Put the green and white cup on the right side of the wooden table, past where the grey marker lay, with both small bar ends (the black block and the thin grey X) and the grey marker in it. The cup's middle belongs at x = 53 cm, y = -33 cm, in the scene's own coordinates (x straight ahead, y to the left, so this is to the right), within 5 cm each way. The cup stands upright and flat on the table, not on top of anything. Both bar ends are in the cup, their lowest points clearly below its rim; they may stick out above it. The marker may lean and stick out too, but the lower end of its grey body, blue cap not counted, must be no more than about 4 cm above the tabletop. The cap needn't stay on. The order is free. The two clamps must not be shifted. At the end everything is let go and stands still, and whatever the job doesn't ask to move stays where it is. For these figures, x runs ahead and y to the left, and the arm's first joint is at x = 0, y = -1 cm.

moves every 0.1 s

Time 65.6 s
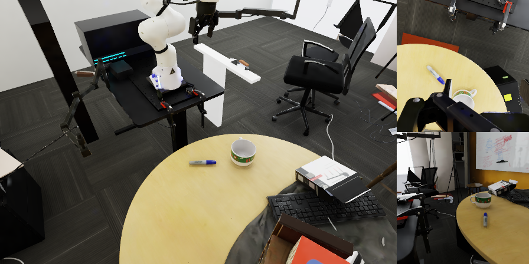C544 R502607487491599506565501576088e434540578

R498514506502502501474
R496527512505505503474
R494539518507508504477
R495546521509510504486
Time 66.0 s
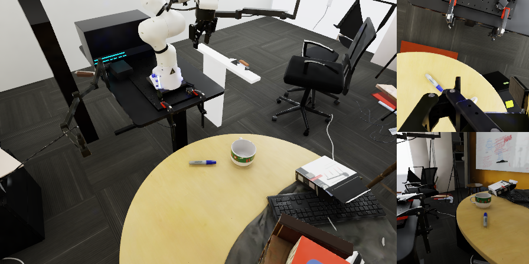C544 R500614491488599511568500574064e434540577

R497545521508510504495
R498545520508510503500
R497545520508511503500
R497544519507511503500
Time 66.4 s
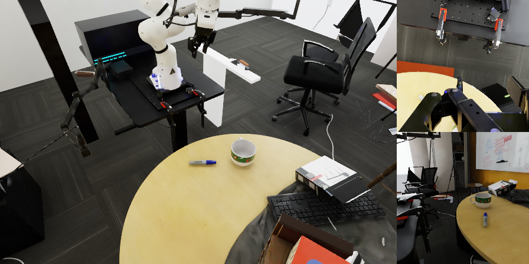C544 R498627497484596521574498568061e436539575

R497545520507511503500
R497545520508511503500
R497543520508511503500
R497544520508511504500
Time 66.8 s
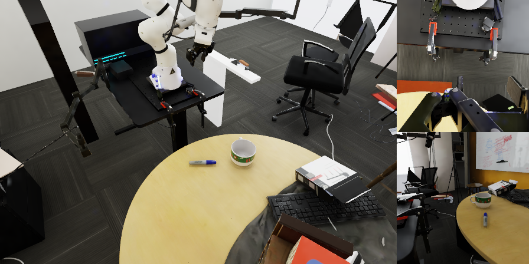C544 R496639503481593530579496561061e438538572

R497545521508512504500
R498544520507511504500
R497544521508511504500
R497544522508512504500
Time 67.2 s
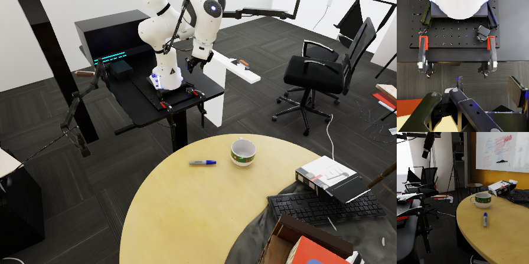C544 R494652509480590540584496553061e442537567

R497543521508512504500
R497544522508512504500
R496544523508512504500
R496543522508511504500
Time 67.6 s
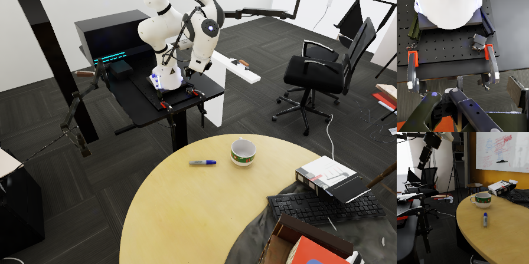C544 R492664515480585549589496545061e447535561

R496543523508511504500
R496543524508512505500
R496542524508512505500
R495542525508512505500
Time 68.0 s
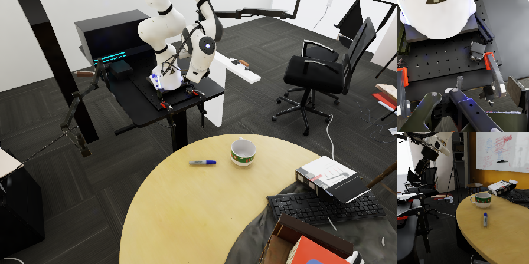C544 R490676523480580557593497537061e454535552

R495540525508511505500
R495536523508511504500
R496529518506509503500
R497523516504508503500
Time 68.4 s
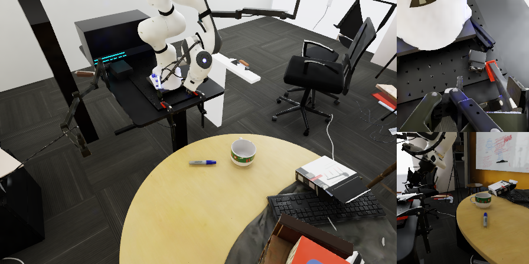C544 R488685529481574565595498530061e460537543

R497518514503507502500
R498514514502506501500
R498512512501506501500
R499510511501505501500
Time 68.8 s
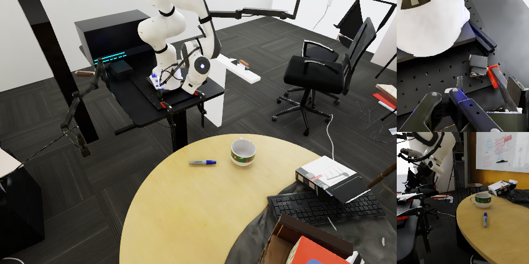C544 R487689533482572567596500527061e463538539

R499509510501504500500
R500508509500504500500
R500509509500504500500
R500508509500504500500
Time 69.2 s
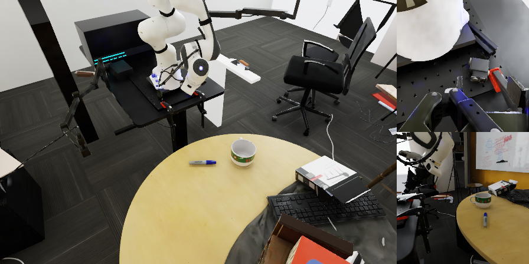C544 R486691535483571569597500525061e464538537

R501506507500503500500
R501505505
R502504503
R503503502
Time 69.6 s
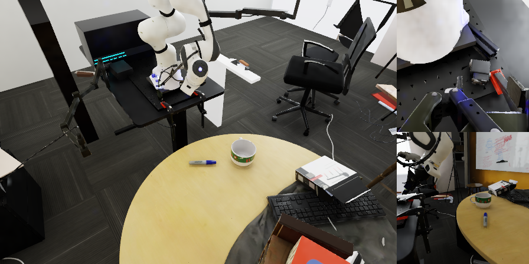C544 R486692536483570569597501524061e465539537

R503502502
R503502502
R502502502
R501501502
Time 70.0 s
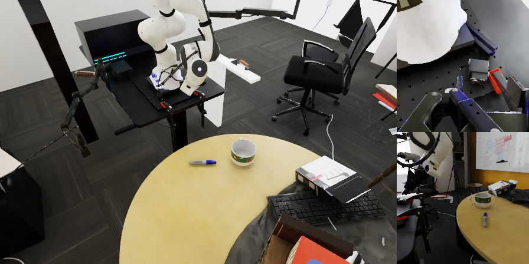C544 R486692536484571569598500522061e465539536

R501501502
hold
hold
hold
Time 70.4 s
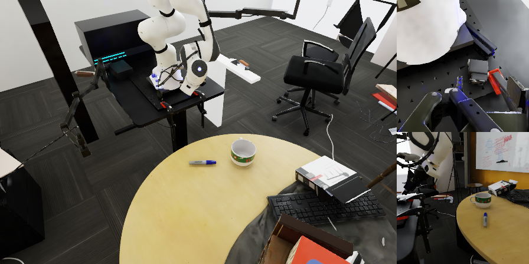C544 R486693537484571569598500522061e465539537

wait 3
R499505505500495500509
R498511511500491500509
R495520519500487500506
R492526525501486501500
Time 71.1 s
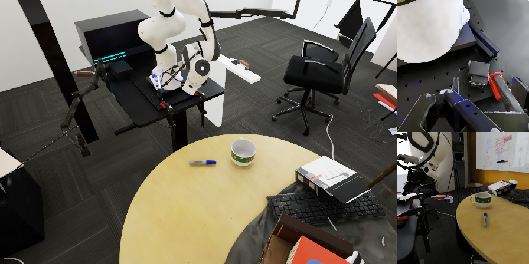C544 R486695540479572567595500530071e467539536

R490528525501490501500
R490527523501494501500
R492521517
R494516512
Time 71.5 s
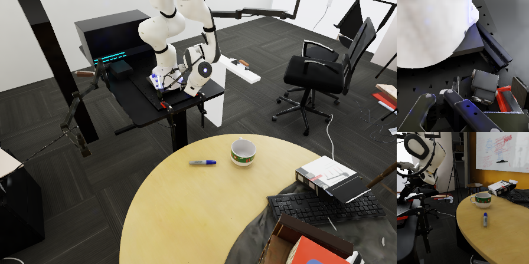C544 R483702547474571565593501536071e473542532

R497509507501500500492
R499505503501500500492
R500502501501500500487
R501501500501500500493
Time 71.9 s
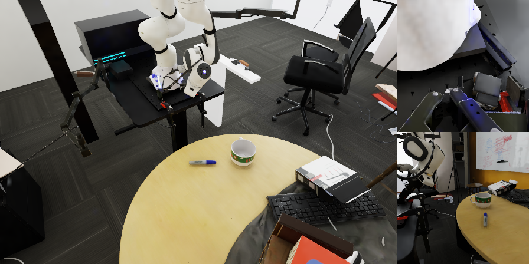C544 R482704548474571565593501536057e475543530

R501500500501500499488
R501500500501500499493
R501500500501500500460
R501500500501500500460
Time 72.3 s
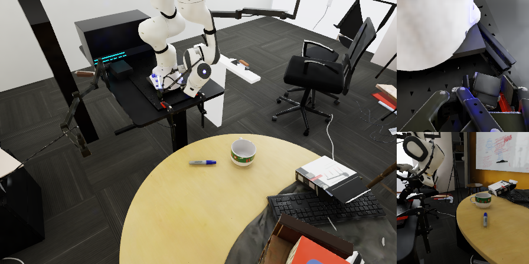C544 R483704548474571566593500537044e475543530

R501500500500500500460
R501500500500500500460
R501500500500500500462
R501500500500500500462
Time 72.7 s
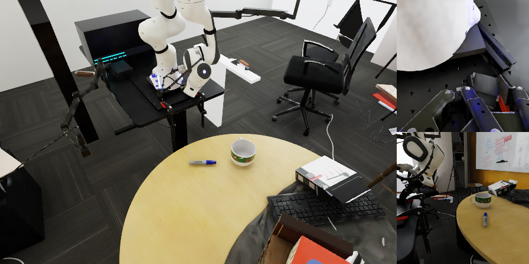C544 R483704548474571566593500537038e474543530

R501500500500500500462
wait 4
R502493498
R504485496
R510473489
R514463483498500500490
R520458473495500499490
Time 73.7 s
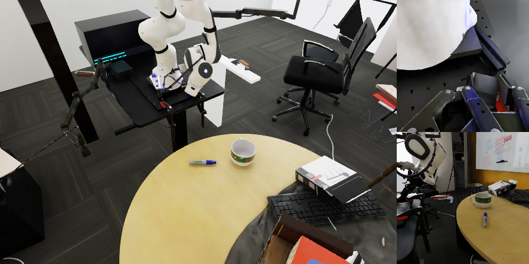C544 R485700546474570566593499537037e472541533

R525457464492501497490
R524461462490500497490
R518469461490500499490
R515476460490499500490
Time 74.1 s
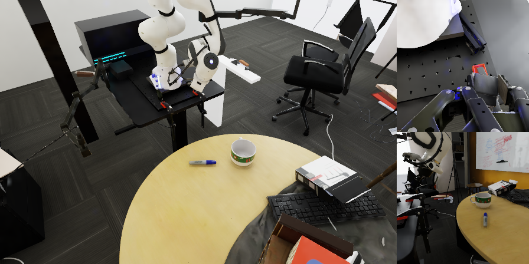C544 R495692536479577561593497536037e466538541

R513482461491499500490
R514486458491500501490
R514488456491500501490
R513490456492500501490
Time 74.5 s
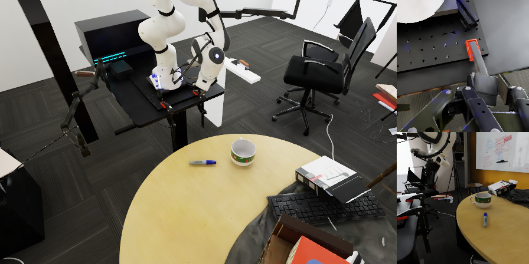C544 R502688525482582554593497536037e465537542

R514492455492500500490
R515495453491500501490
R514498454491500501490
R515500452491500501490
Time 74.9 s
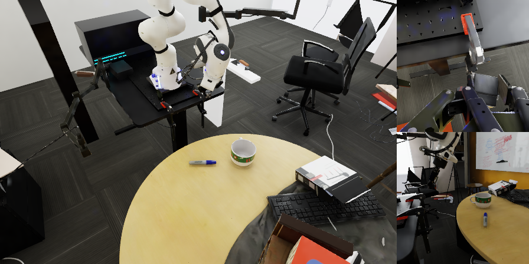C544 R509686514485587547593497536037e466538540

R516502451491500501490
R516503452491500501490
R516503451491500501490
R517503450491500500490
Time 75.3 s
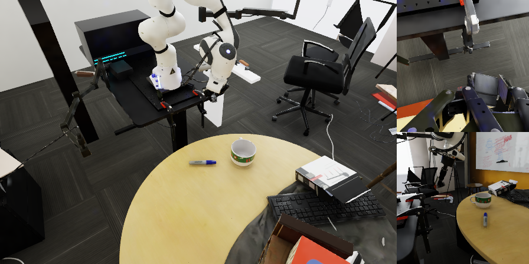C544 R517686502487591541593497537037e469539536

R516503451491501500490
R516503450490501500490
R516504449490501501490
R516504451490500501490
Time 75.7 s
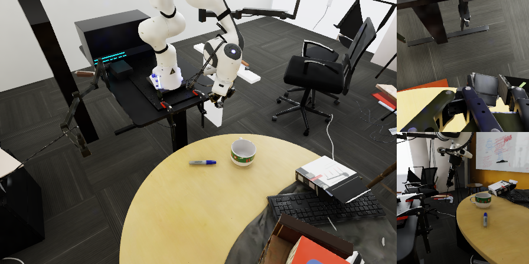C544 R524687490491594533593496536037e472542532

R517505451490500501490
R518505450490500501490
R517506451491500501490
R518507450490500500490
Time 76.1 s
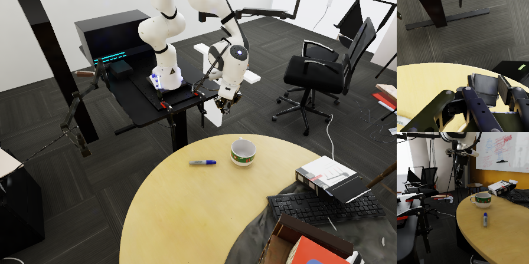C544 R531688478493596526593497537037e475544527

R519508449490500500490
R518508451490501500490
R518509450490501500490
R519510450490500500490
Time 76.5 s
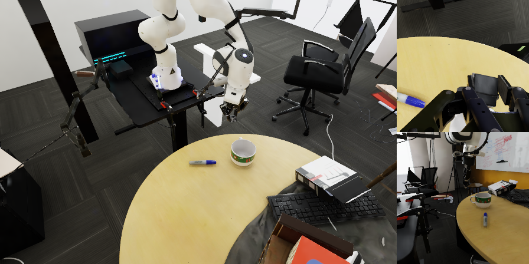C544 R538690466497598518593496536037e479548522

R518510451490500501490
R519512451490500501490
R519514452489500501490
R518514454490500501490
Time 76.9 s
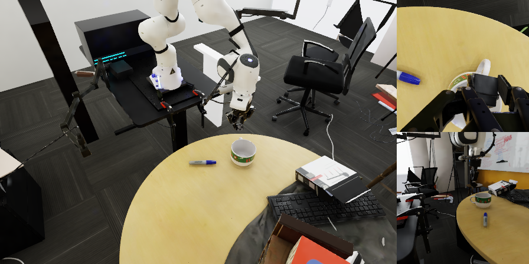C544 R545694455500599511593496537037e484553516

R512511464492500501490
R509511468493500501490
R507509471493500502490
R506508473494500502490
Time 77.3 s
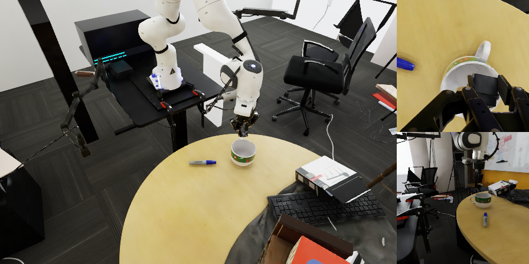C544 R550698448501600507593496537037e487558512

R505507476494500502490
R503505478495500502490
R501504480495500503490
R500503481495500503490
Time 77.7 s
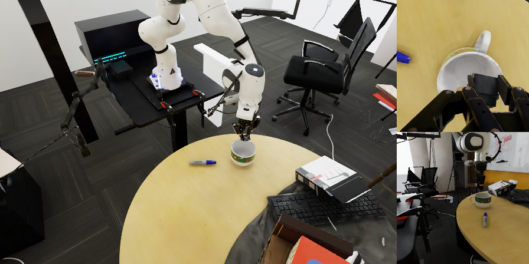C544 R552700444502600505593496536037e489561510

R500502482495500503490
R500502482495500502490
R499502483495500502490
R498500486495500503490
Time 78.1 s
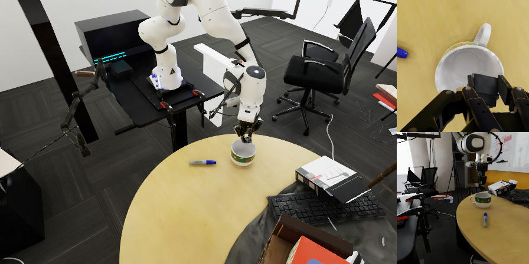C544 R553701442503600504593496536037e490562509

R496499488496500503490
R496497489496500503490
R495497490496500503490
R495497490496500503490
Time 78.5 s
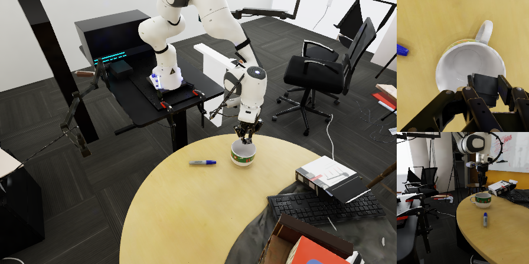C544 R553702441502600502593498537037e491563509

R496497493497500502490
R497498496
R498499498
hold
